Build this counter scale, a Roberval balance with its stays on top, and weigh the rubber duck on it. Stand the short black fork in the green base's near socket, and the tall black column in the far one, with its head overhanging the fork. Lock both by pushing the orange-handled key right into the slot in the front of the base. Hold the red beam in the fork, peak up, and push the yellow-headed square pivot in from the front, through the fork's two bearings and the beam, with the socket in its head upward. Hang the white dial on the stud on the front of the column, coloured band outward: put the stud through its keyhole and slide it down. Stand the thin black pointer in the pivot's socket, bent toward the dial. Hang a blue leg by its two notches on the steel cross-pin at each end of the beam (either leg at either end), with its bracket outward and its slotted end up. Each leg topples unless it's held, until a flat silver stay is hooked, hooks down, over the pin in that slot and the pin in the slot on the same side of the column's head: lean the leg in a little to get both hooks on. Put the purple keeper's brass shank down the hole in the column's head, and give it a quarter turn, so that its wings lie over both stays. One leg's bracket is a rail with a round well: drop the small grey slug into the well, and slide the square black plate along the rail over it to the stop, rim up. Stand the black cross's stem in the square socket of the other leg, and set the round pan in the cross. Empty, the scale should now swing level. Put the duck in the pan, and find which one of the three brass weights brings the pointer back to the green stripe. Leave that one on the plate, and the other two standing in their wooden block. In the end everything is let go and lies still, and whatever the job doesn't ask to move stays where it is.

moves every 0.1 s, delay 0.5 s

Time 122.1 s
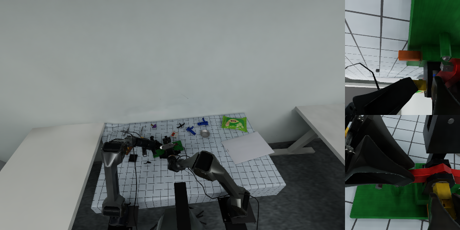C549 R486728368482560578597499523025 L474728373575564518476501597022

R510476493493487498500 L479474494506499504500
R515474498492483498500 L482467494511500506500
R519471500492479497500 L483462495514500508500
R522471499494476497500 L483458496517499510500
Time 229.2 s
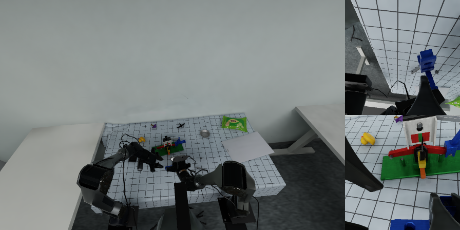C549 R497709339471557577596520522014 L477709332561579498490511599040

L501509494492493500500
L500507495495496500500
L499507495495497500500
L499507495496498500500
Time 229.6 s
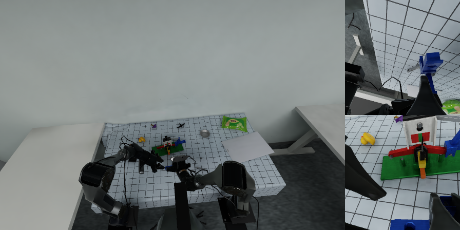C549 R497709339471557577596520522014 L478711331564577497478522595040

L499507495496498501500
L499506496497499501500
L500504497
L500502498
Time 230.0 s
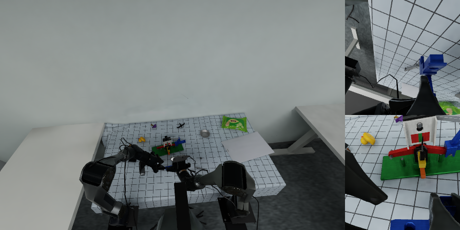C549 R497709339471557577596520522014 L479711331565576497474526593040

hold
hold
hold
L506507500
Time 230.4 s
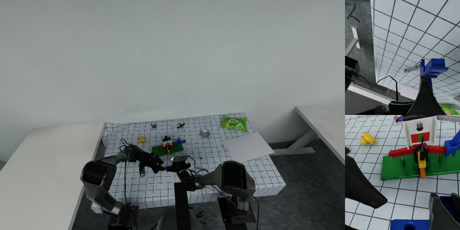C549 R497709339471557577595520522014 L478713330565576496472528592040

L510512500502500500500
L510513500
L510512499503502499500
L509510499502502499500
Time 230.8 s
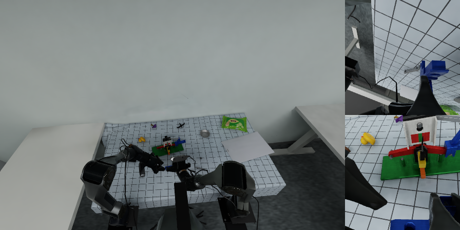C549 R497709339471557577595520522014 L478713329564576496472529592040

L508509499
L507507499
L507507499
L507506499
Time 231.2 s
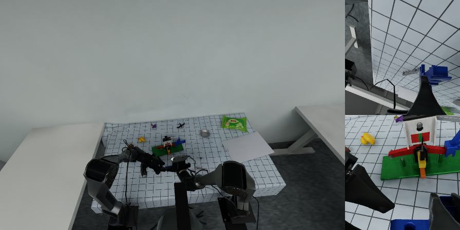C549 R497709339471557577596520522014 L481718330565576497471529591040

L507507499
L505504499
L503502500502502500489
L502500500502502500489
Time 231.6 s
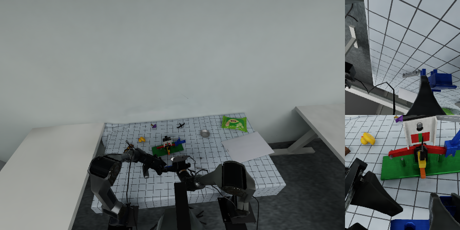C549 R497709339471557577596520522014 L483720330565576497471528591040

L502500499502502500494
hold
hold
hold
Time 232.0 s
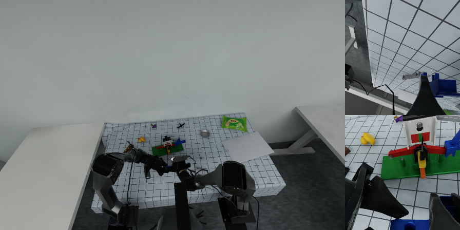C549 R497709339471557577596520522014 L485722330565576497471528592036

L500500500500501500492
L500500500500500500492
hold
hold
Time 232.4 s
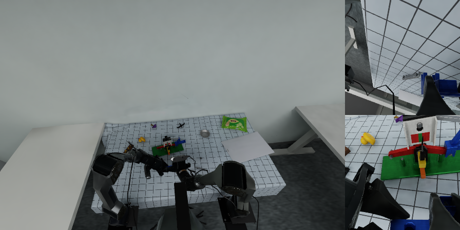C549 R497709339471557577596520522014 L485722330565576497472527592030

hold
hold
L500500500500500500477
L500500500500500500477
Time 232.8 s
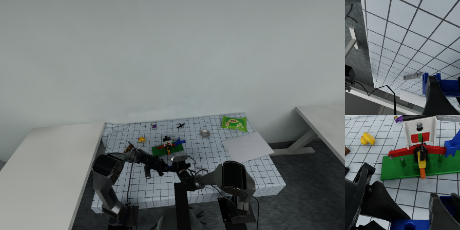C549 R497709339471557577596520522014 L485722329565576497472527592024

L500500500500500500477
hold
hold
hold
hold
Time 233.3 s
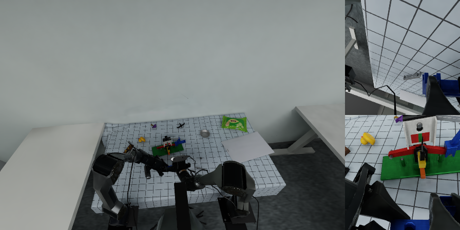C549 R497709339471557577596520522014 L485722329565576497472527592024

hold
hold
R500500500500500500514
R500500500500500500514
R500500500500500500511
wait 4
R504495491
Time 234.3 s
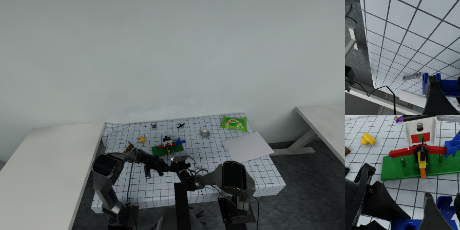C549 R497709339470557577595520522027 L485722330564576497472527592024

R507489483
R510485477
R513484476
R511490484
R508496492
R506501497
R505501499
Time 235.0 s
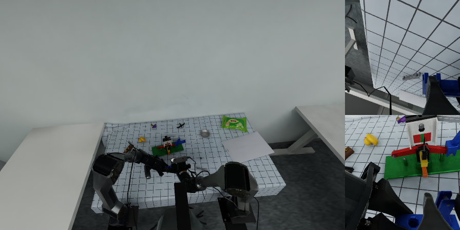C549 R498705335469556577595522522027 L485722330564576497472527592024

R504501499
R504501499
R503501499
R502501500
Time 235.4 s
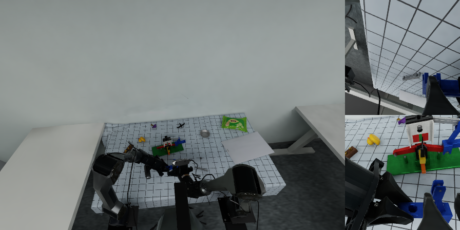C549 R499703331470556577595522521027 L485722330564576497472527592024

hold
hold
hold
hold
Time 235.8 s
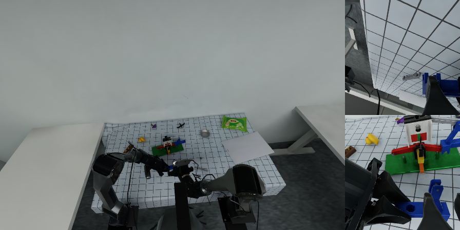C549 R500703331470557577595521521027 L485722329564576497472527592024

R510497511503498497500
R520494522507496495500
R517495520507496495500
R519496521508494494500
R523496524509493493500
R521497522508494494500
R523500522508491492500
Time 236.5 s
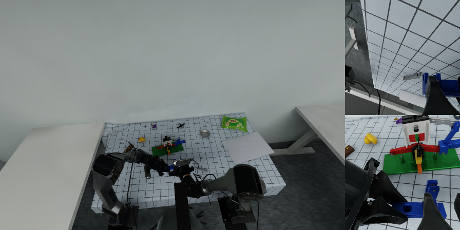C549 R503702333471555578596518523027 L485722329565576497472527592024

R526502523508489490500
R520502517506491492500
R519508512504489491500
R521513511503487489500
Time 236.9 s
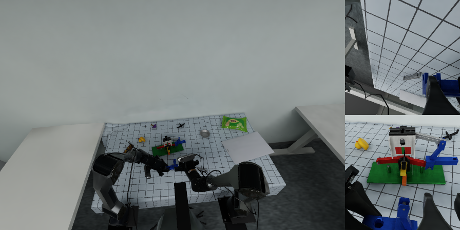C549 R512701342469549582594505532027 L485722329565576497472527592024

R526521507500484487500
R524527502498482487500
R522533495494481488500
R520537490491480489500
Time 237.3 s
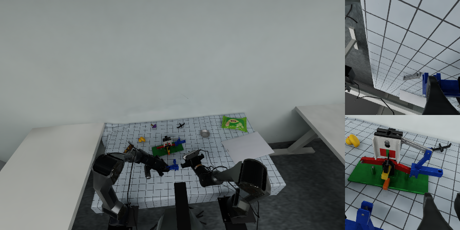C549 R518702347466546582591493541027 L485722329565576497472527592024

R518537485489480491500
R517537480488480493500
R517536476486480496500
R517534474485480498500
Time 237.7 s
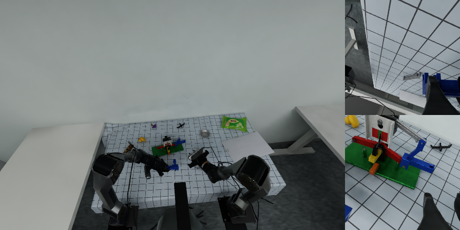C549 R527709350459551575580480557027 L485722329565576497472527592024

R517530474486481500500
R516524478488483502500
R513517485491486503500
R512513491494489503500
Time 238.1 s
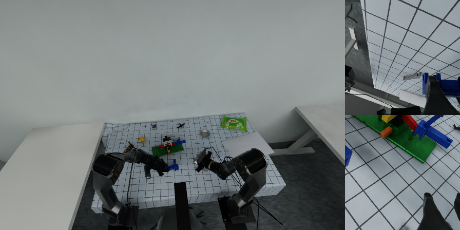C549 R534720345450563558563480575027 L485722329565576497472527592024

R512511494495491502500
R512509496496493502500
R510508497496495502500
R509507497496496502500
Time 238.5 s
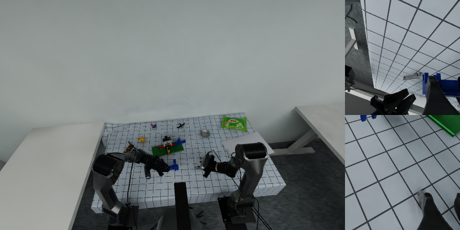C549 R540728338440570538546492588027 L485722329565576497472527592024

R509507498497496501500
R509507498497497501500
R509507498497497501500
R507506499497498501500
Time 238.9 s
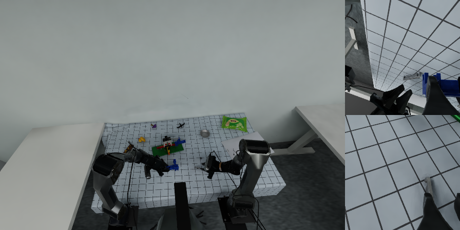C549 R543731336435570529537496593027 L485722329565576497472527592024

R505504500
R503503501
R503503501
R503503501
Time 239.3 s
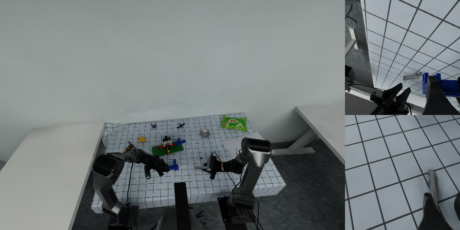C549 R546732335433570525533498595027 L485722329565576497472527592024

R503503501
R502502501
R501502501
hold
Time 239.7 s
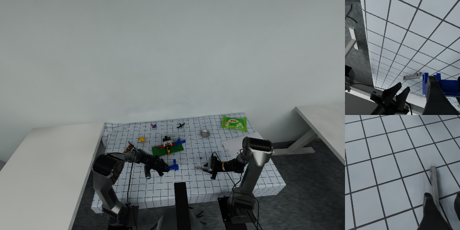C549 R546732335432570523531499595027 L485722329565576497472527592024

hold
hold
hold
R495506502
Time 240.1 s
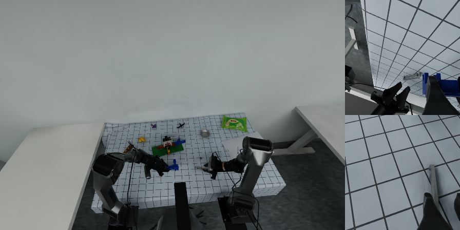C549 R547733335432570523532500595027 L485722329565576497472527592024

R490511505
R489511506
R489510506
R490508505
R490506504
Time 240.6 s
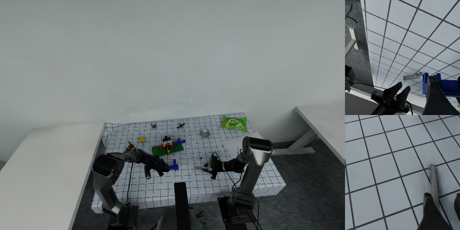C549 R546734335432570522532501595027 L485722329565576497472527592024

R490504504
R491504504
R491504504
R491504504
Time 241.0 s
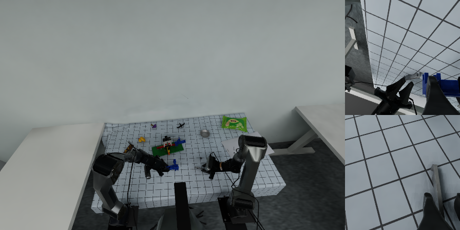C549 R543738336433571522533502594027 L485722329565576497472527592024

R492502503
R494500502503499500483
R496498502502499500483
R497498501502499501491
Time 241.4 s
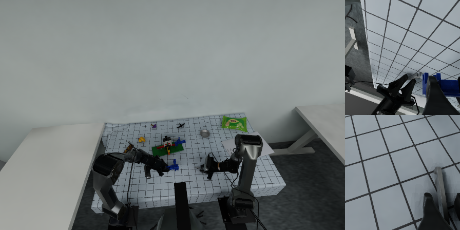C549 R542740337433571522533502594027 L485722329565576497472527592024

R497498501
R496498500
R497498500
R498499500
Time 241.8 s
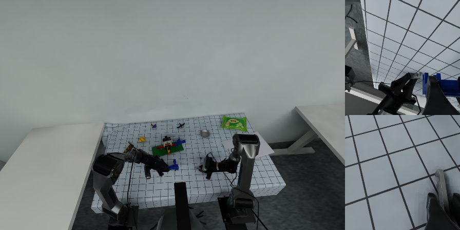C549 R541741338434571523533501594011 L485722329565576497472527592024

hold
hold
hold
hold
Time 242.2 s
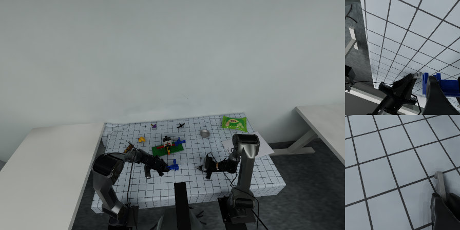C549 R540741338433570523533500595010 L485722329565576497472527592024

R500500500500500500490
R500500500500500500490
hold
hold
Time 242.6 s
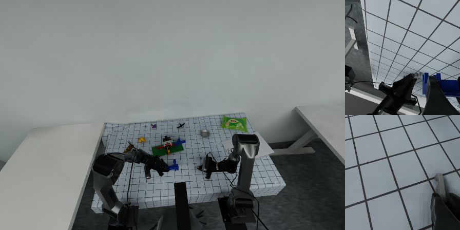C549 R540741338432570523532500595010 L485722329565576497472527592024

hold
hold
hold
hold
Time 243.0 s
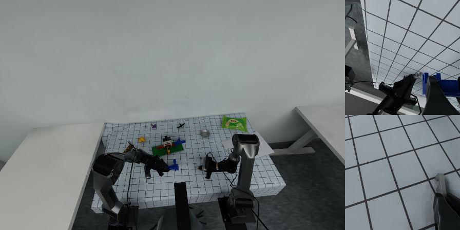C549 R540741338432570523532500595004 L485722329565576497472527592024

hold
R502491504502500498496 L490498510502500499490
R504483507503501497496 L481497520505500497490
R507480513506501494496 L473496528507500496490
R510482514507501492496 L470495533509500496490
R510488511506501493496 L476496527507501497490
R511489513507502492496 L476496527508501497490
R513487516508503490496 L474496529508501497490
R514487518509503490496 L473495530508501497490
R516485519510504489496 L472495531509501497490
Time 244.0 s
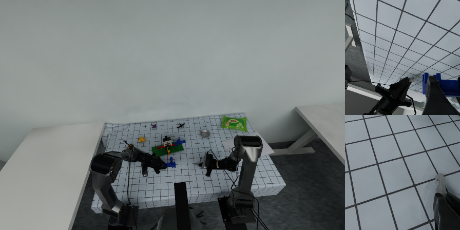C549 R541735343435570529533491594005 L478721336567574502472523593024

R517482522511504488496 L471495532509501497490
R516482521511504488496 L473496529509501498490
R518478525512505488496 L472496529509500498490
R521475528513507487496 L471495530509500498490
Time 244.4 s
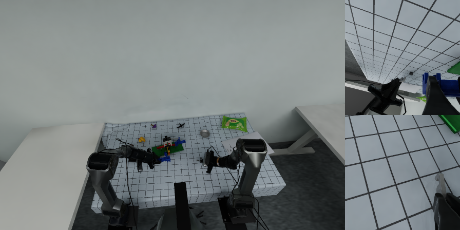C549 R543730347441572537533480592005 L469720345570571508472516595024

R519478524510506488496 L477496525508500498490
R520477524510507488496 L480497522507501499490
R521474525510508488496 L483498519506501499490
R520474524509508489496 L485498517505501499490
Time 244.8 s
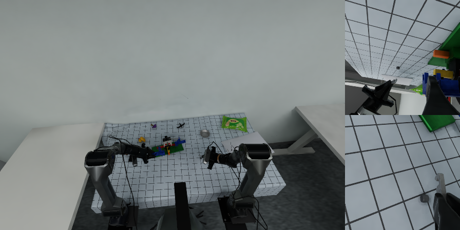C549 R547724354450572548533465587005 L460718354572568515472508596024

R519471524508509489496 L489500514504501500490
R519468525508510489496 L492502512503501500490
R519468524507510489496 L495502511
R514466524504511490496 L498505509502502500490
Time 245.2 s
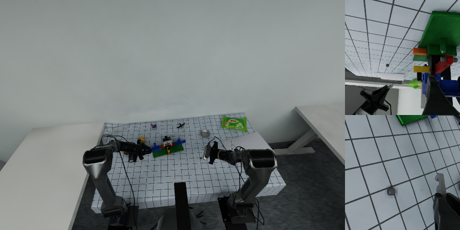C549 R552717362462571560533450580005 L453718361573565520472501596024

R508464524501511491496 L502506508501503500490
R505467521499510494496 L503507506501503500490
R492472518494507497496 L503504505
R481476515490505500496 L502501503
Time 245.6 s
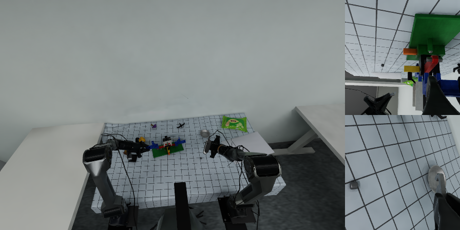C549 R557708371476567570534438571005 L451718364573564522472499596024

R479481511490503501496 L501500502
R472490506488499503496 L501499502
R466496503486496505496 L501499503
R461498502486494506496 L501499503
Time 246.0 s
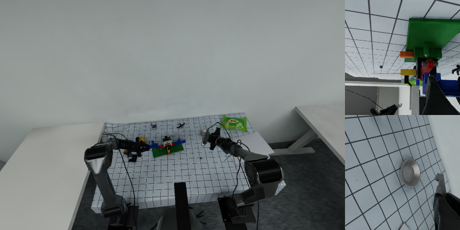C549 R556696380488569572535435568005 L450720366574564521474499596024

R458499499486493507496 L501500502
R456500497487492507496
R457500496487491507496
R456500495488490508496
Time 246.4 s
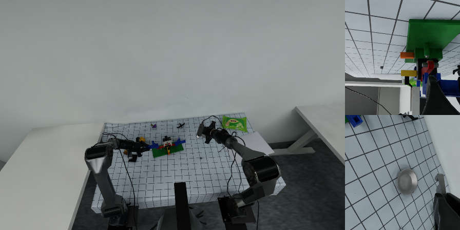C549 R548692383486575564536443574005 L450720366574564521474498597024

R456500494488489508496
R457500494489489508496
R456500493489488508496
R456500492490488508496
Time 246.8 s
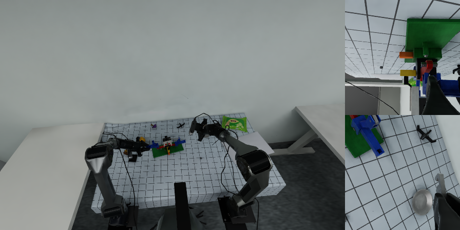C549 R533692384475582552532456584005 L451720367574564521475498597024

R459499492490488508496
R459499491491488508496
R457499490491487509496
R461499490492488508496
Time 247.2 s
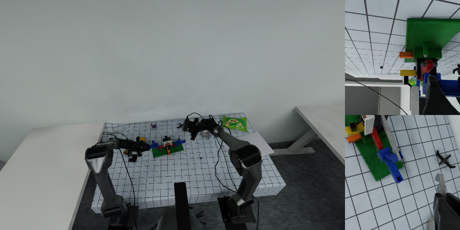C549 R519692383463584539525469592005 L451720367574564521475498597024

R460499489492487508496
R459499489492486509496
R463499489493487508496
R463500487493486509496
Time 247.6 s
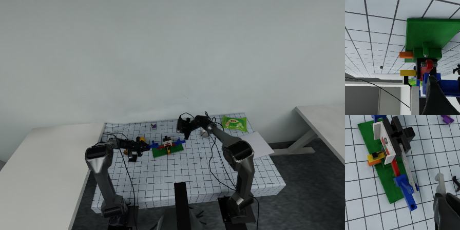C549 R505693382452584526515479597005 L451720367574564521475498597024

R464501487493487508496
R467500488493487508496
R477499489495491506496
R481498489496492505496
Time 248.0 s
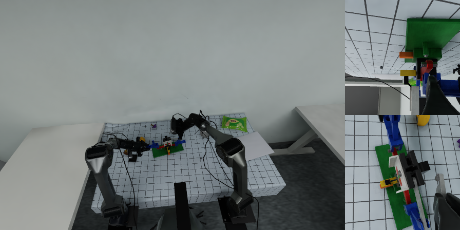C549 R491695380441580512503487599005 L451720367574564521475498597024

R483497490496492505496
R484496491496492505496
R486497490496493504496
R488496490497494504496
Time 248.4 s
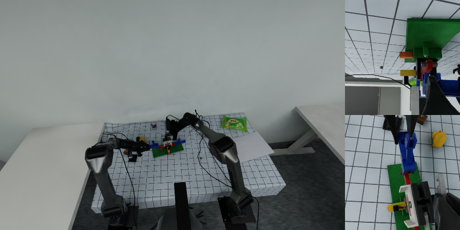C549 R482696377435576501493492599005 L451720367574564521475498597024

R490496491497494504496
R490496492498494503496
R491496492498494503496
R492496491497495503496
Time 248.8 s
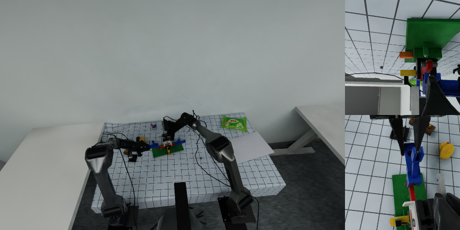C549 R477697376431573495487495599005 L451720367574564521475498597024

R494495492497496502496
R497494493498497502496
R499493494498498501496
R499494494
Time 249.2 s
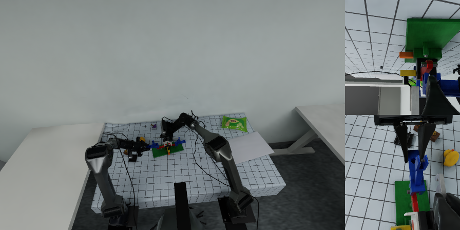C549 R474698375430571492484495599005 L451720367574564521475498597024

R500494494
R500494494
R500495495
R499495497
